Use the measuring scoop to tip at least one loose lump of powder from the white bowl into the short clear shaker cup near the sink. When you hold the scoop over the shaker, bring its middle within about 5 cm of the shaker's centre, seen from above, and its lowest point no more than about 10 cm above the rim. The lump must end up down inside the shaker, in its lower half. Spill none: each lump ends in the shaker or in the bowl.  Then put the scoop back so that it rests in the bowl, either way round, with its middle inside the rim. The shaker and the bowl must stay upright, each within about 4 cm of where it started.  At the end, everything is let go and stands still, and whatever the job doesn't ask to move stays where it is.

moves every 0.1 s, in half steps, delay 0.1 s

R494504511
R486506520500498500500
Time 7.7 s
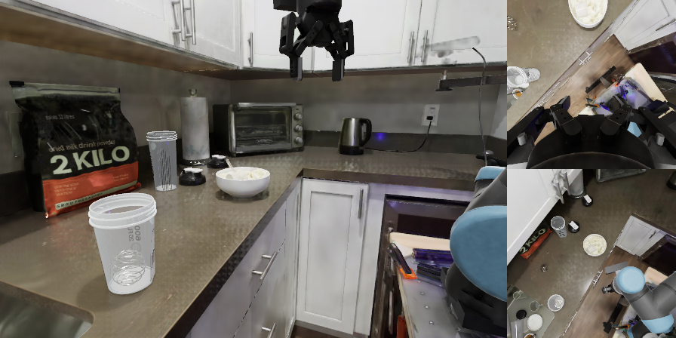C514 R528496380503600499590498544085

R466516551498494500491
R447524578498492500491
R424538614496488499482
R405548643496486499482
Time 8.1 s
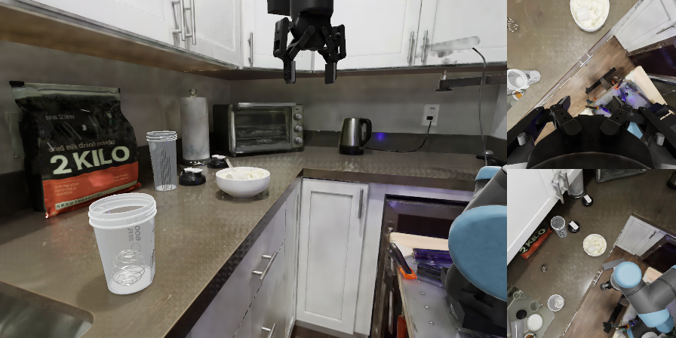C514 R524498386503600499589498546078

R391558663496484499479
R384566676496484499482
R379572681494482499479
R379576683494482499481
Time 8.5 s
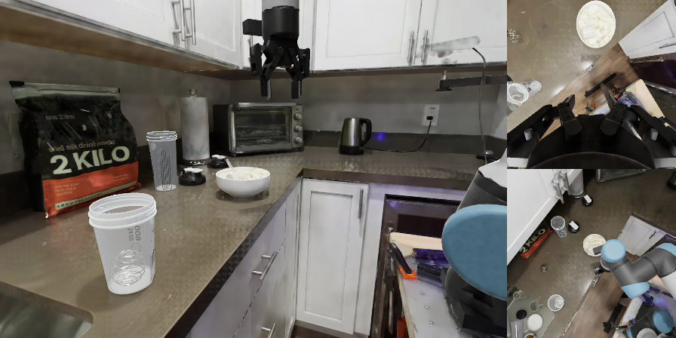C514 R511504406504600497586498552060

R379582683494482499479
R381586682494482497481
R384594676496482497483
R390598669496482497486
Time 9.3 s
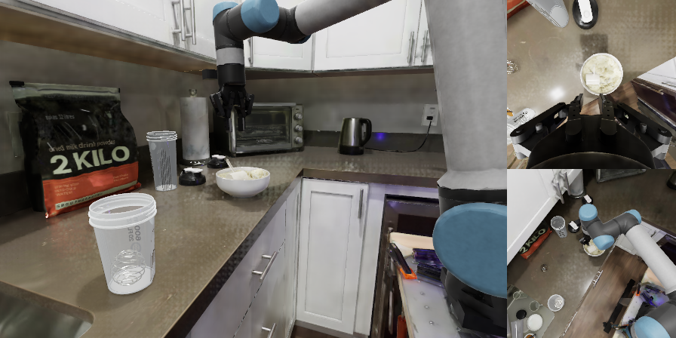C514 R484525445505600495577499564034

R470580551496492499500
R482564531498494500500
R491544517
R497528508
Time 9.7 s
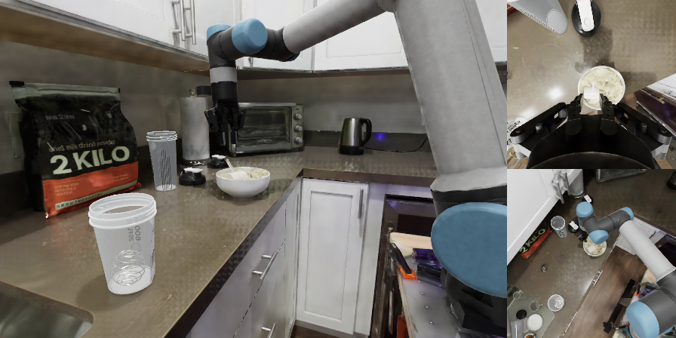C514 R481534451505600494575500566034

R499520504
R502514500
R502512500
R502510500
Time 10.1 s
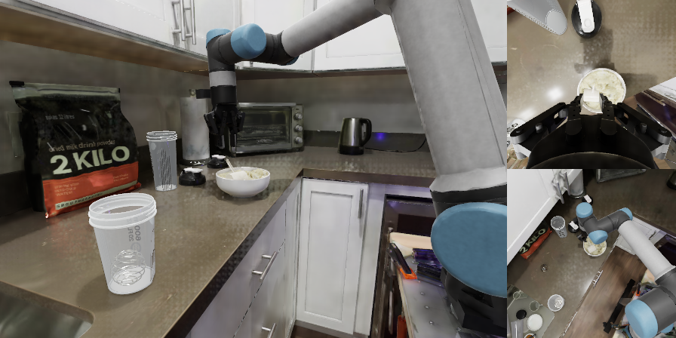C514 R480535451505600494575500566034

R502508500
R502506500
R502504500
hold
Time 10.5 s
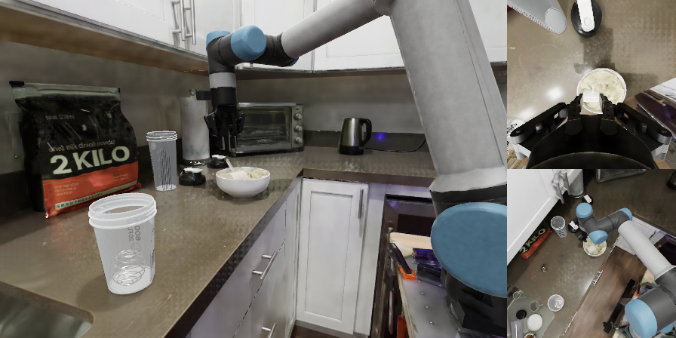C514 R480536451506600494575500566034

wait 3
R501520506
R502544513
R504570511
R504588509500502500500
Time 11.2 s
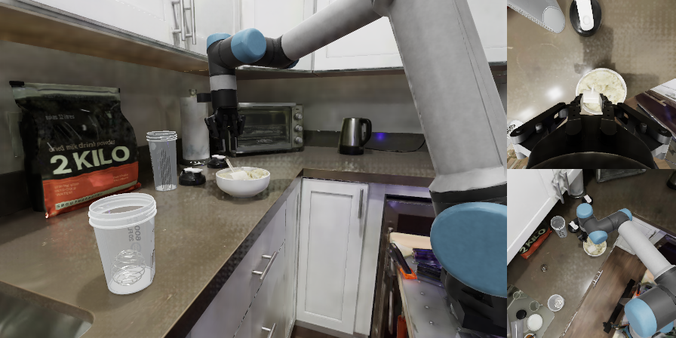C514 R481539452506600494575500566034

R506590503
R506584499
R504568499
R502550498
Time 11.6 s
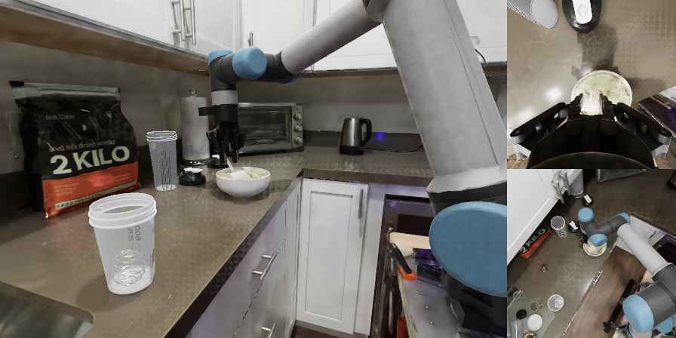C514 R481550452506600494575500566034

R502534498500500500491
R500522498500500500491
R500514498500500500466
R500508500500500500466
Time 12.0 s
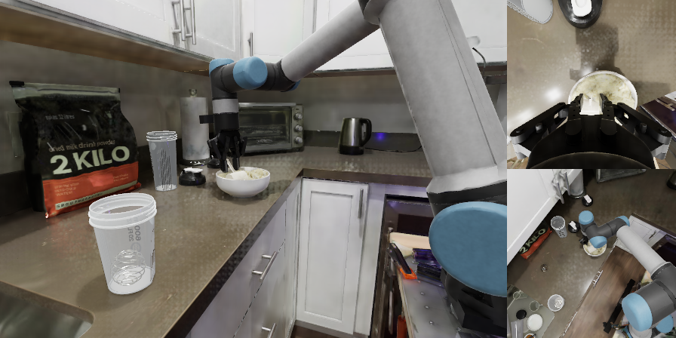C514 R482554452506600494575500566027

R500504500500500500473
R500502500500500500475
R500500500500500500487
hold
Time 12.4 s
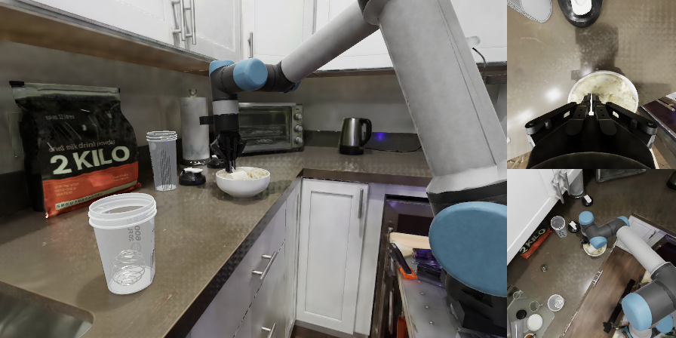C514 R482554452506600494575500566003

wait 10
R498488502
R496474501
R497462506498506502497
R498454510495514505497
R508454524492528513497
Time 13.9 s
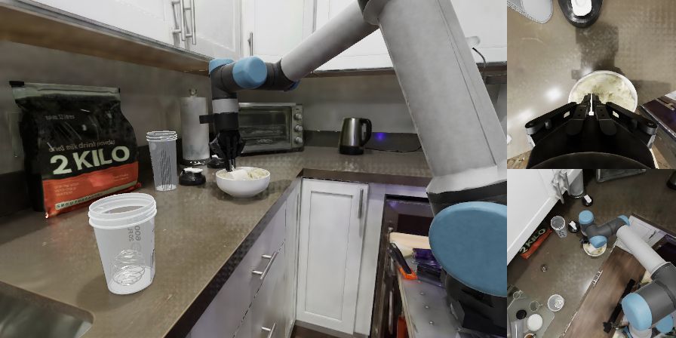C514 R482552452506600492576501565003

R518456536488542520497
R529468550485552526497
R536480559484558530497
R540494558487550526497
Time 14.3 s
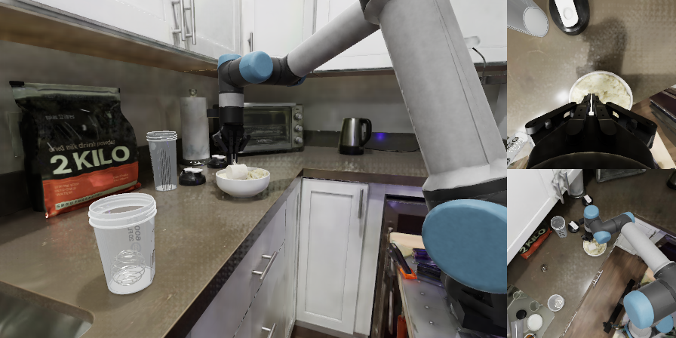C514 R484549457496599487586510551003

R541506552492542523497
R541508540495528515497
R541508530498518510497
R543502520501510506497
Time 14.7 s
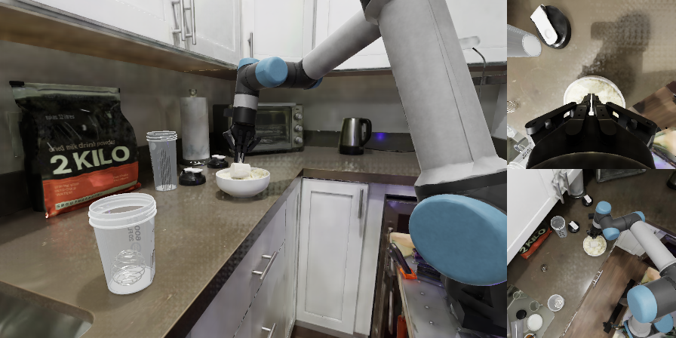C514 R489550463485598484591519536003

R544498514
R547498513
R547498511
R545498510
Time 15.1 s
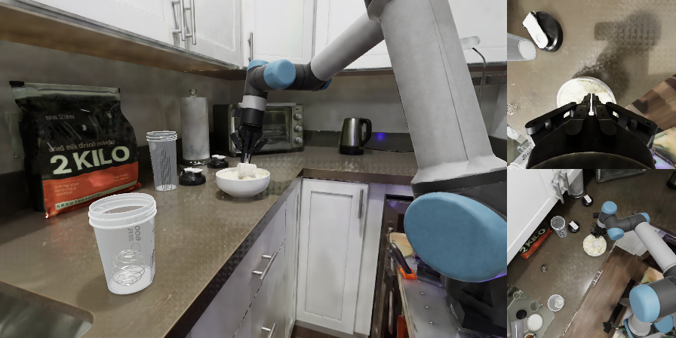C514 R494551464484597484592521534003

R541500511
R537500511
R531500510
R527498507504502501497
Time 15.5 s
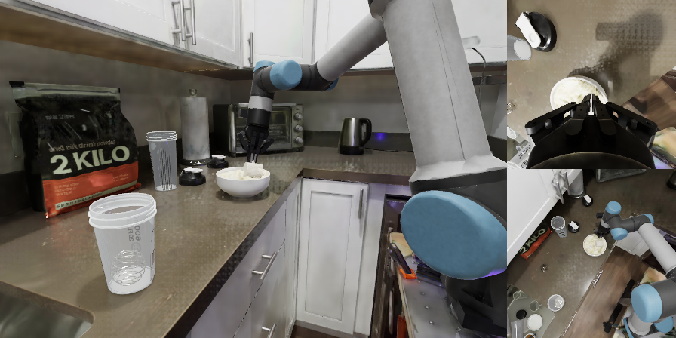C514 R499551466483597485592521534003

R526496503508504501497
R525494498515508505497
R523490496521510506497
R522488492529514507497
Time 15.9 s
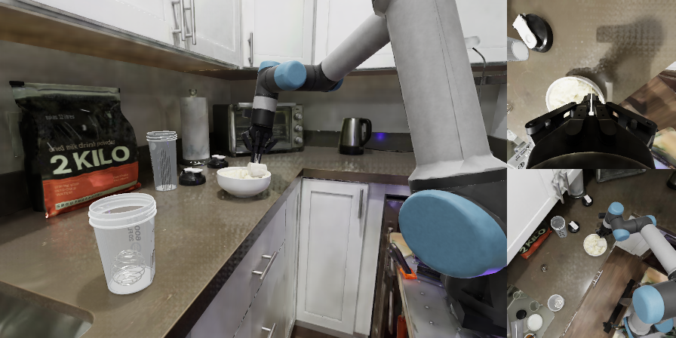C514 R501551466482598488592521533003

R522486490533518506497
R521486487536518503497
R519486487539518499497
R512486488534514492497
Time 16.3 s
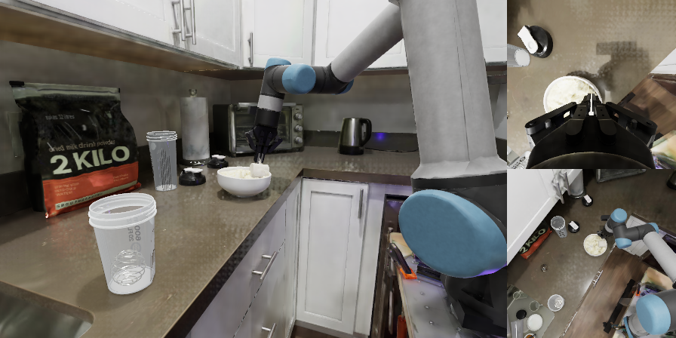C514 R504550465479598503594519529003

R506488489529510485497
R499486492523506476497
R495486493518504469497
R487482494518502459497
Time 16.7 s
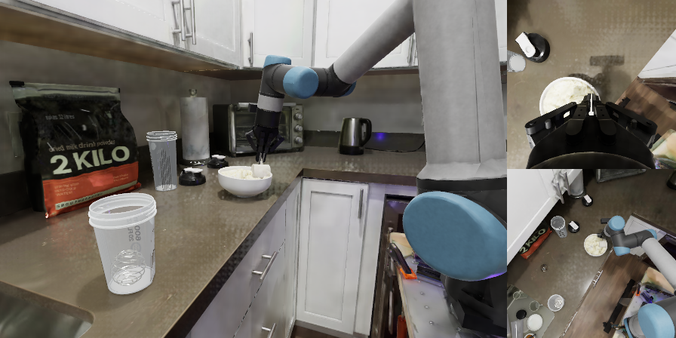C514 R505549464487598515596509527003

R481480494517500450497
R472474495517500440497
R465468494516498434497
R460458495512498435497
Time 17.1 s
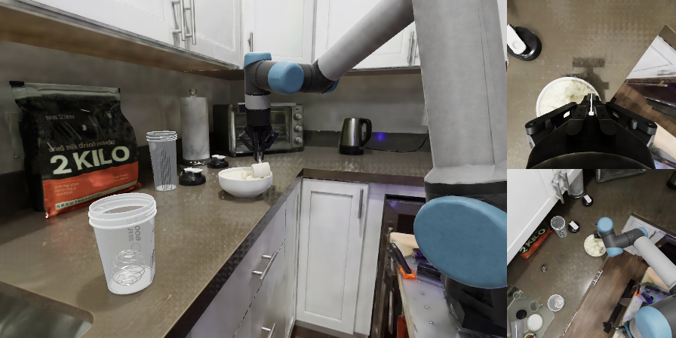C514 R503547463508597521596487526003

R456450496507498438497
R460444497503500450497
R464442497499500461497
R474454497499500473497
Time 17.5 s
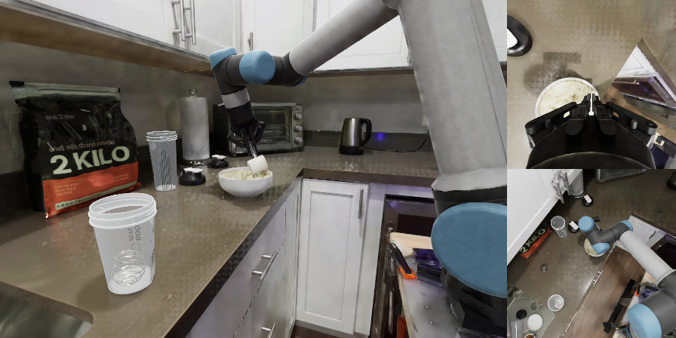C514 R498542463531592523589463526003

R482468499499500484497
R488480498499500492497
R492490499
R494494499
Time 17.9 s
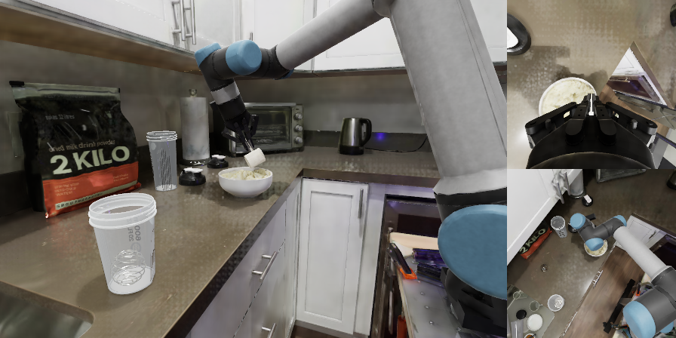C514 R497539463537590522587458526003

R496496499
R496496499
hold
hold
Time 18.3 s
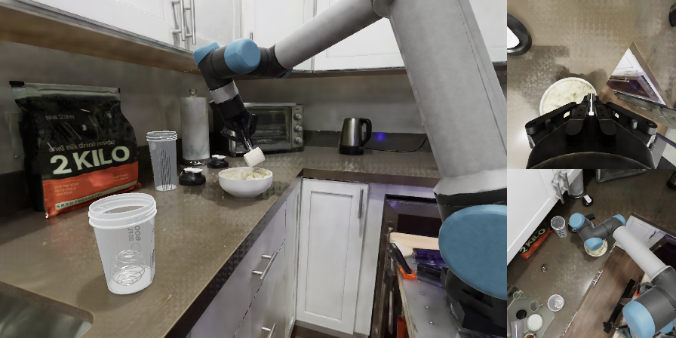C514 R496538463538590522587457526003

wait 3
R499496496498498500497
R496492489498494500497
R487478473496492499497
R479466458494490501497
R466450433493490503497
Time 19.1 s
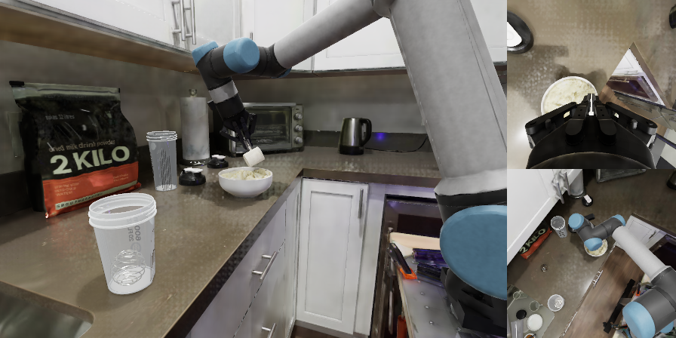C514 R495537461538590522586457528003

R455440411493490505497
R439434379492490509497
R427430355492488511497
R416434334492488511497
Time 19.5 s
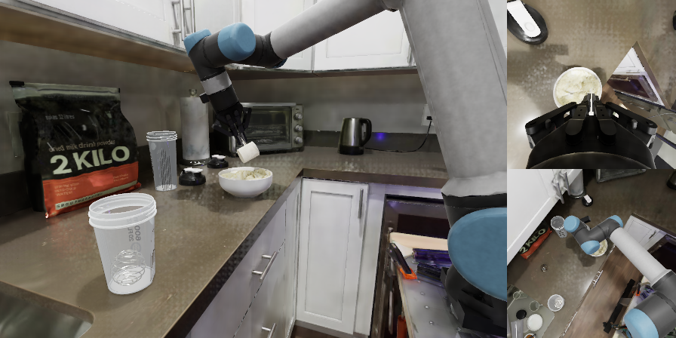C514 R489531450535591521585460533003

R411438321492488513497
R408446312490490512497
R407454308490490512497
R407462310490490512497
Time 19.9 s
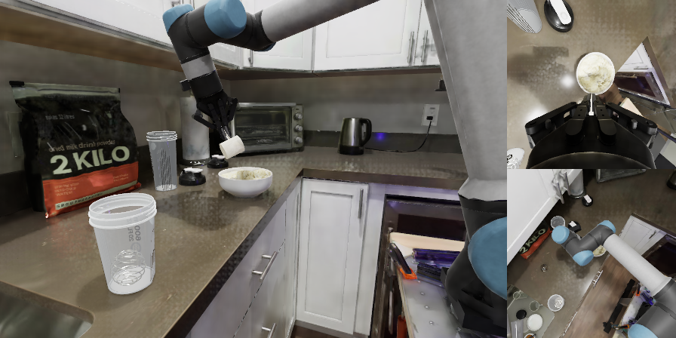C514 R478525429530594519585465539003

R408468312490490512497
R411474319490488510497
R414478324490488510497
R419484333490488510497
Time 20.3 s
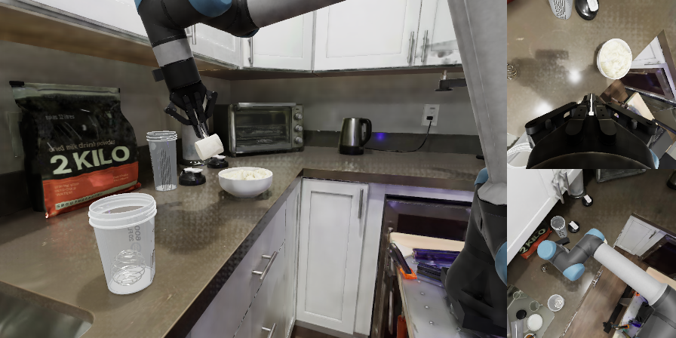C514 R467522407525596516585471544003

R422490339488488508497
R426496348488488508497
R429500355489488506497
R433504364489490506497
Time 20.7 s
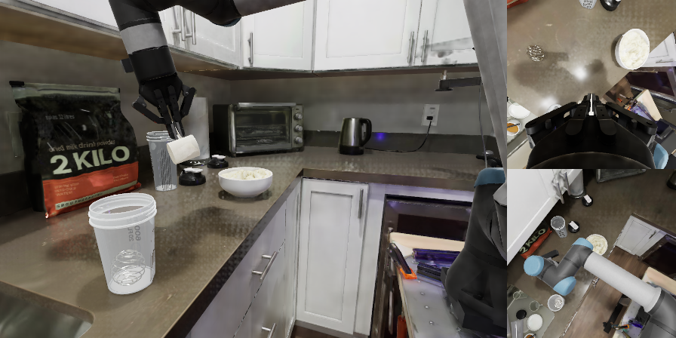C514 R457521388521597513583476550003

R436508370489490506497
R441510379489490504497
R444512386491488504497
R450512395486488508497
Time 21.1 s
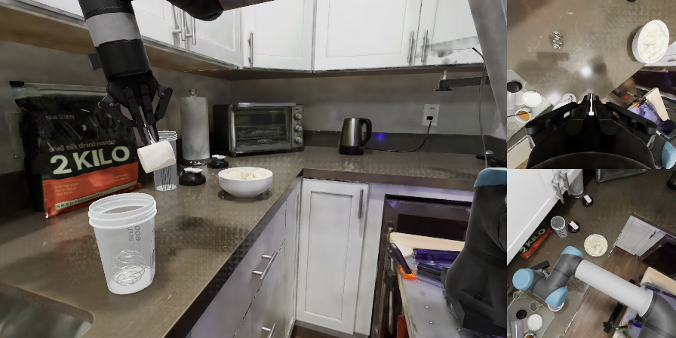C514 R450522373518598510582480554003

R454510404483488513497
R461510416476488522497
R467508425470488529497
R475508435465488536497
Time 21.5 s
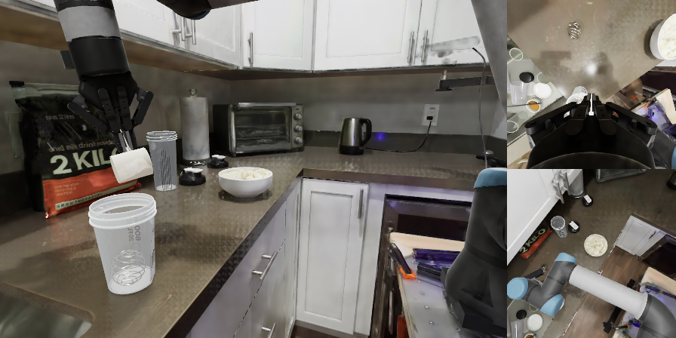C514 R444523362512599503580489559003

R482504444462486540497
R488502455460486541497
R490502464460486541497
R498500477450486552497
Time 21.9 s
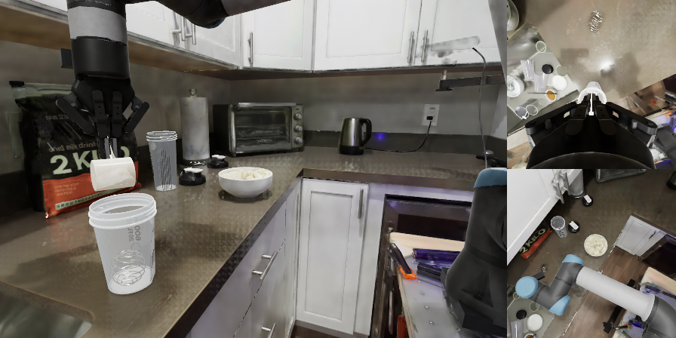C514 R442525355496599487576511564003

R506500489442486561497
R514500501439490566497
R519498509439494568497
R517496509454496553497
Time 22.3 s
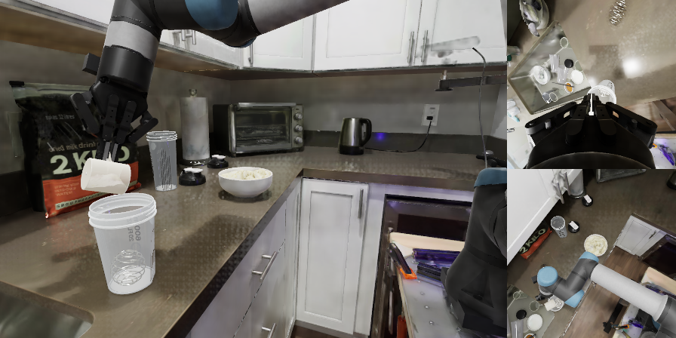C514 R442526353475590464567543561003

R513494508469498537497
R509492506482500521497
R507494505492500513497
R506494503495500507497
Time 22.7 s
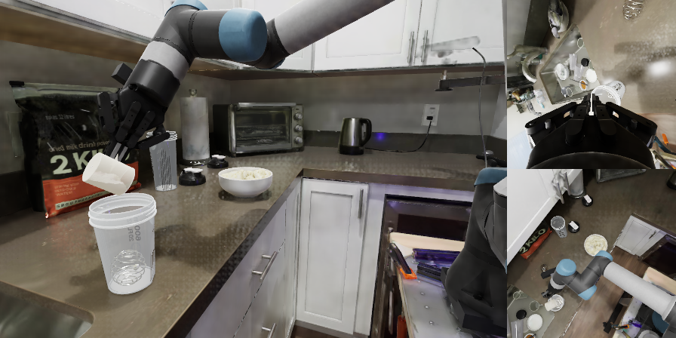C514 R443526354463580452559560554003

R504494503
R502494502
R502496502
hold
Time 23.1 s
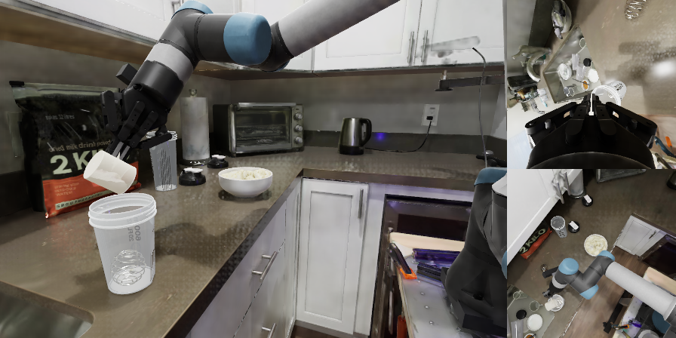C514 R444525354461578451557562554003

hold
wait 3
R501500506503500496497
R504498513
R512494533505500495497
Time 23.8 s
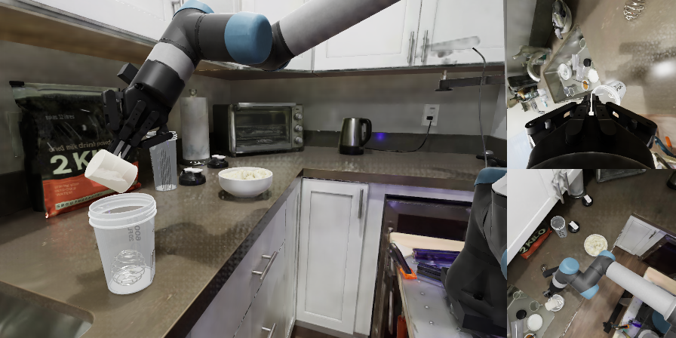C514 R444525355461579452558561554003

R519492550508500491497
R530488579512500488497
R540484603515502484497
R552484636520502481497
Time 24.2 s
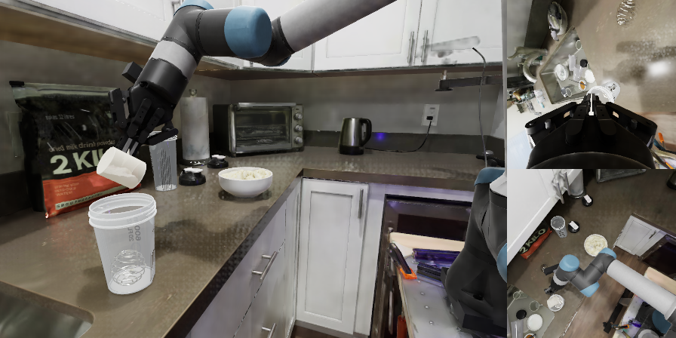C514 R447524362465582455560557556003

R564484660522502478497
R571488678525502474497
R577492689525502472497
R578498695528502471497
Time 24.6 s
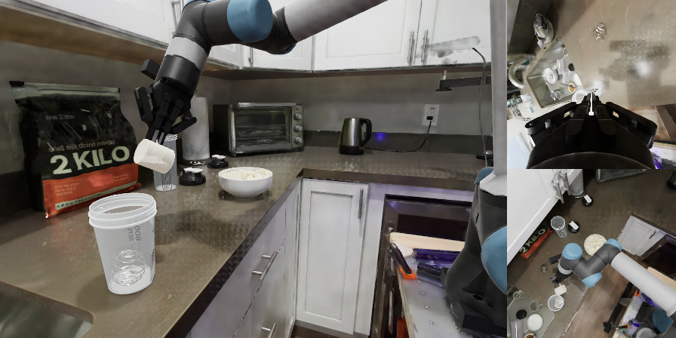C514 R454523381472589463566545560003

R580504698526500470497
R579514700526500468497
R581520700526500468497
R579528700526502468497
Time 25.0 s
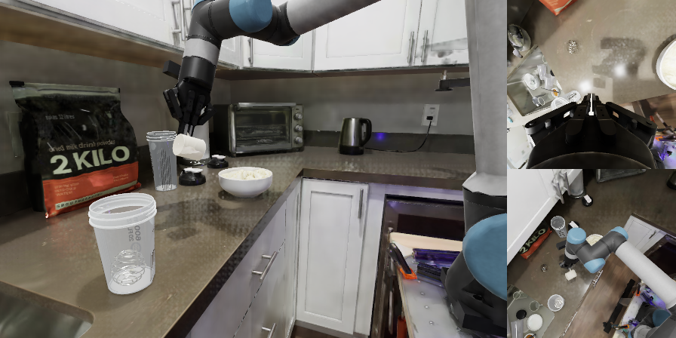C514 R464523404484595474571530564003

R579536700526502468497
R577544693526502470497
R574552684525502472497
R567562669523502474497
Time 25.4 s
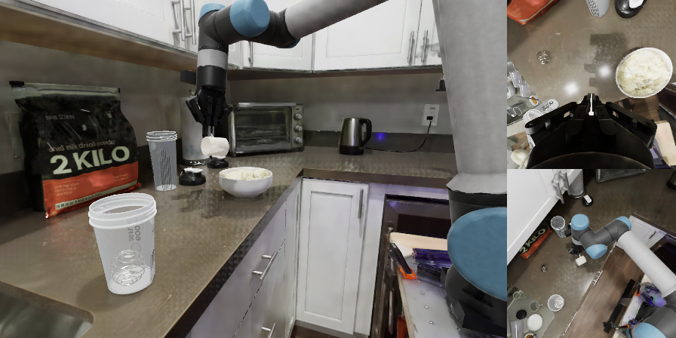C514 R473527427496599485574513566003

R561570654520502477497
R551580631513500482497
R545590612508500489497
R534594583505500493497
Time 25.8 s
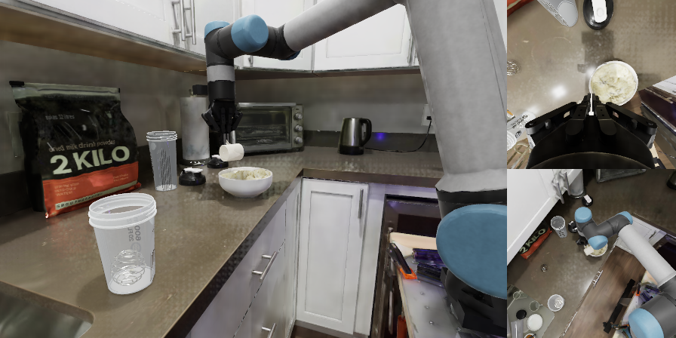C514 R480535445505600493575502566003

R524596559
R516588537
R510580522
R506564511
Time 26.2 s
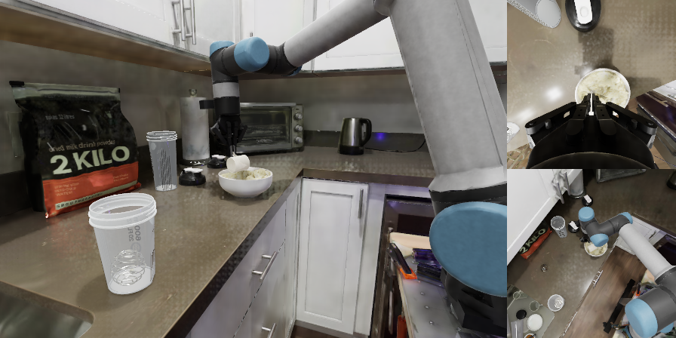C514 R483544452506600494575499566003

R503552505
R502546502
R502542500
R502538500
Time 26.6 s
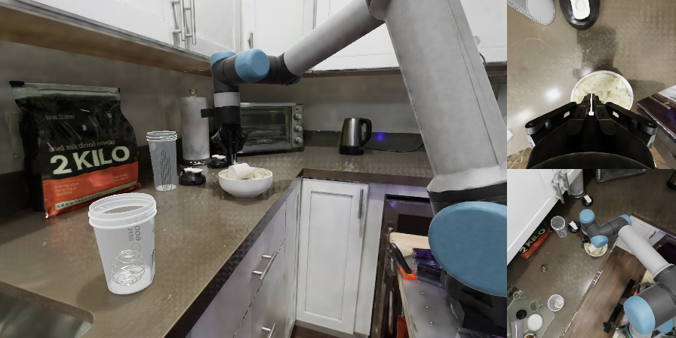C514 R483550452506600494575499566003

R502534500
R502528500
R502522500
R502516500
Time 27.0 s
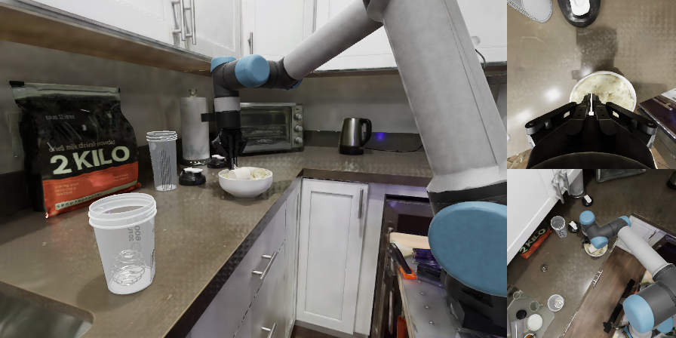C514 R483552452506600494575499566003

R502514500
R502512502
R502510502
R500508500
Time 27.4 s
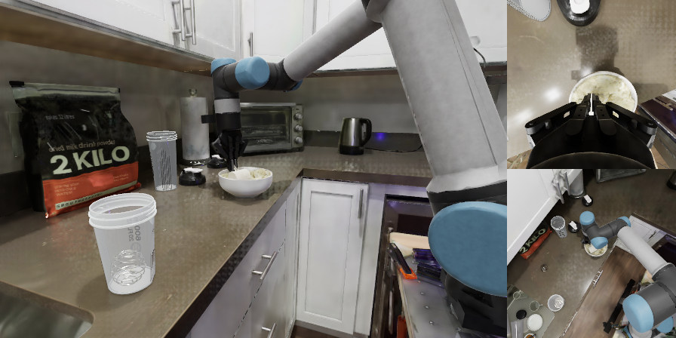C514 R483553452506600494575499566003

R500504500
hold
hold
hold
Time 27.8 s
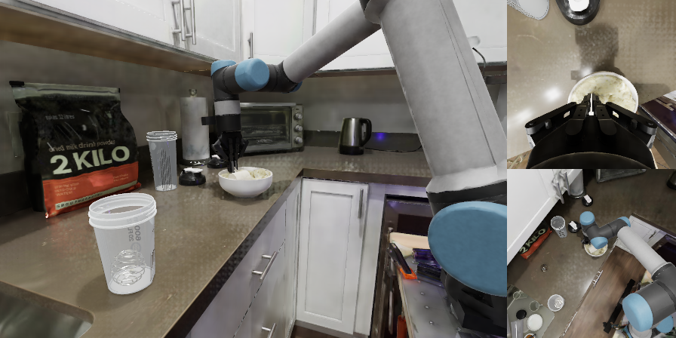C514 R483554452506600494575499566003

hold
R500496500500500500531
R500496500500500500531
R500496500500500500531
R500494500500500502531
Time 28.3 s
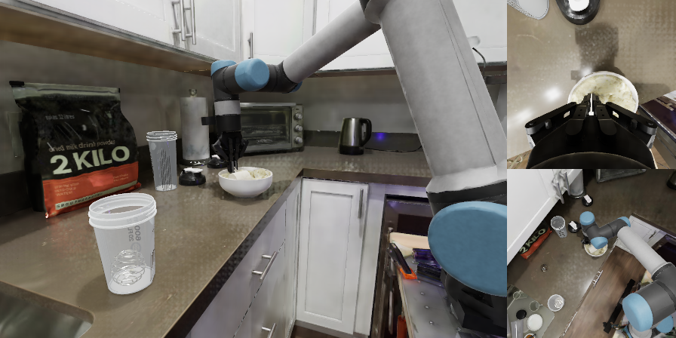C514 R483554452506600494575499566012

R498482502500500502522
R497470504500500502506
R495428505
R493390507
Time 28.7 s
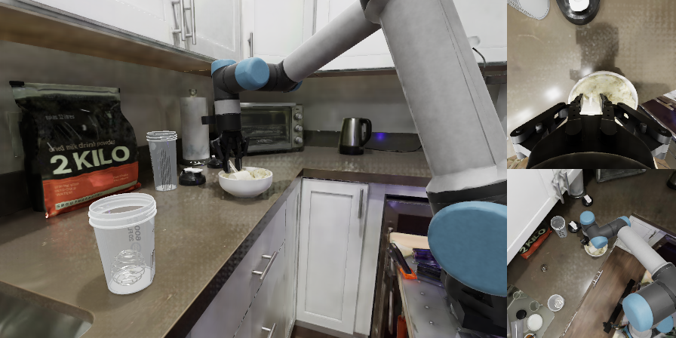C514 R483553452506600493575500566034

R492356509
R492332509
R493344507
R495362505
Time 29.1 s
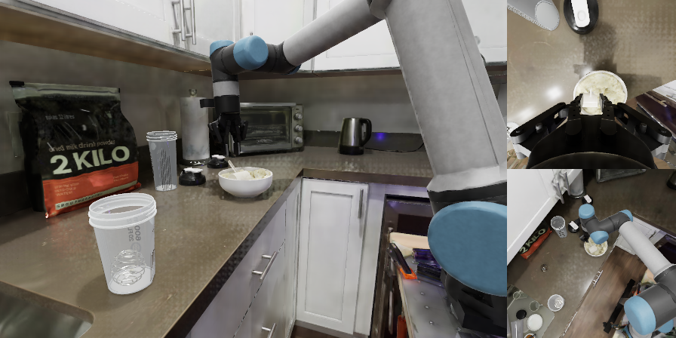C514 R482536454506600493575500566034

R498402502
R498436500
R498464500
R498480500
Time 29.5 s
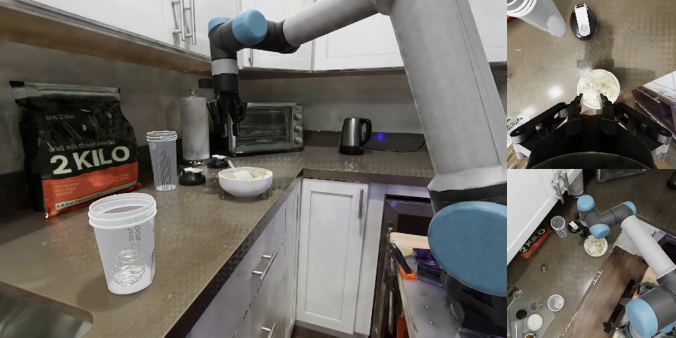C514 R482526454506600493575500566034

R498488500
R498492500
R500494500
hold
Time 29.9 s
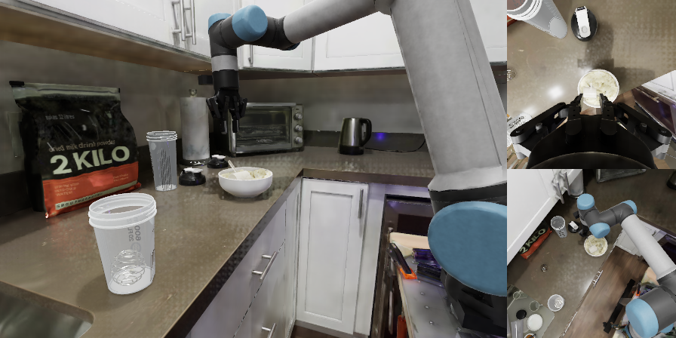C514 R482524454506600493575500566034

hold
hold
hold
hold
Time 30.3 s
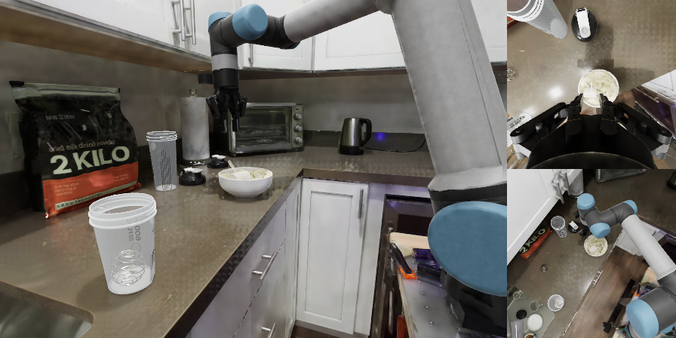C514 R482524454506600493575500566034

hold
hold
hold
hold
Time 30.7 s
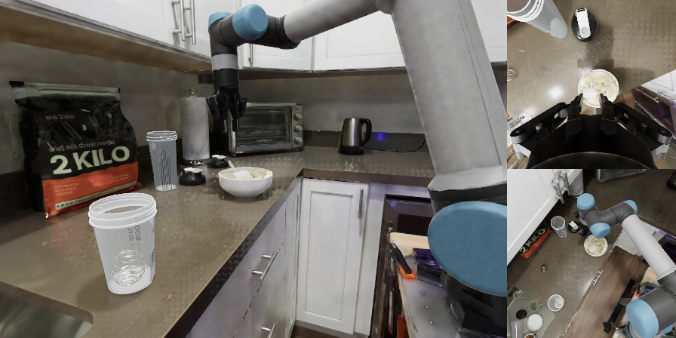C514 R482524454505600493575500566034

hold
hold
hold
hold
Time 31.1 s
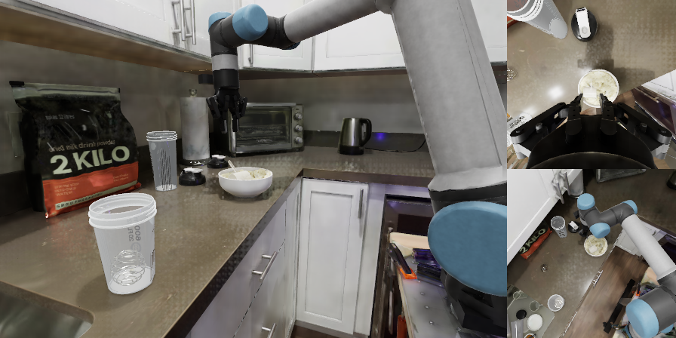C514 R482524454506600493575500566034

hold
hold
hold
hold
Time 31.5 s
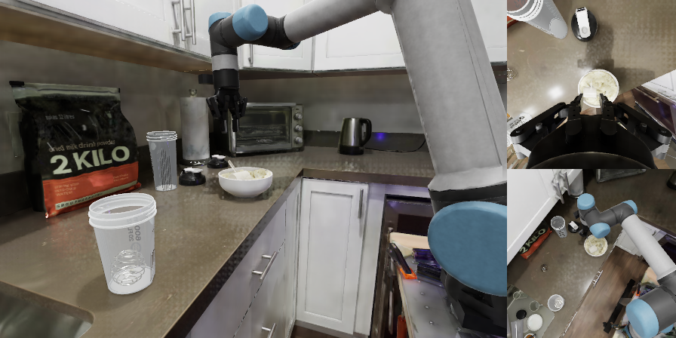C514 R482524454506600493575500566034

done
